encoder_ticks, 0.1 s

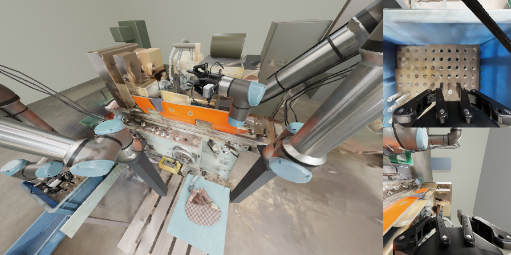R joints 142 -88 142 -234 -88 90, 199 56 687, 58 81 0, 0 0 100, 44. L joints 185 -42 126 -176 -91 23, -169 886 112, 1 3 -100, -95 30 0, 40. Camera -337 0 881, 70 8 -71, 7 -100 -4
3667,1046,3668,-619,1048,3074,44,4156,1568,3482,50,1016,2308,40

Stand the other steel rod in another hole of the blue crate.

3667,1046,3668,-619,1048,3074,44,4156,1474,3501,125,1016,2308,40
